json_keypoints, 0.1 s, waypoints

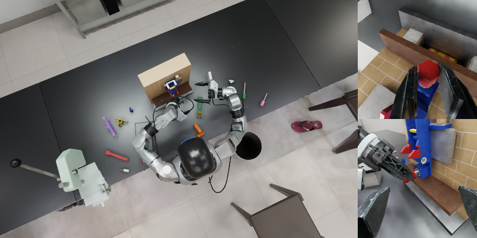R 321 -158 167, 49 86 -14, 85 -51 -11, 82. L 341 -51 118, 53 -41 -75, -5 86 -50, 21. Camera 17 69 1189, 20 -8 -98, -41 -91 -1
{"right": {"points": [262.1, -261.1, 184.4, 277.9, -132.2, 173.1, 364.7, -183.9, 161.8]}, "left": {"points": [278.2, -2.1, 207.2, 340.4, -33.2, 107.3, 342.4, -68.4, 127.8]}}

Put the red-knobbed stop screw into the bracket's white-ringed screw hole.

{"right": {"points": [262.2, -261.1, 184.5, 277.6, -132.1, 173.3, 364.8, -183.8, 162.2]}, "left": {"points": [283.9, -1.7, 207.7, 345.5, -38.6, 110.6, 347.0, -62.7, 124.7]}}
